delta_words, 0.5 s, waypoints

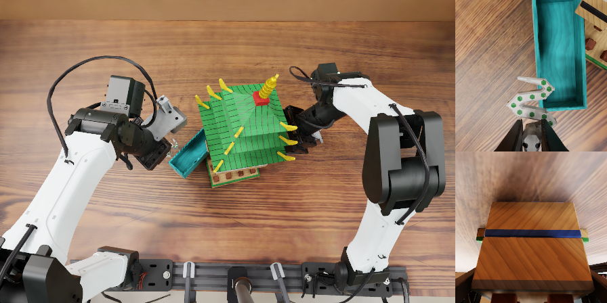R 113 775 328, -67 73 -16, 24 0 -97, 63. L -156 699 279, 25 94 23, 71 -1 -71, 13. Camera 837, -1 93 36, 100 1 0

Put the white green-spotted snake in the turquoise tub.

R right 3 down 9 near 5 tipnear 1 tipright 1 close 40 L right 18 down 7 near 17 tipaway 2 cw 6 tipright 2 close 13
